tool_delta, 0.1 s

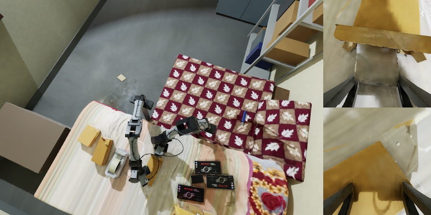R -122 1279 -185, 36 79 -49, -84 5 -54, 71. L -14 1289 2, -18 75 -63, -96 1 29, 58. Camera 1331, 0 96 29, 100 0 0

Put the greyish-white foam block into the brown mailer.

R485497506501496502501 L509507512497498502493
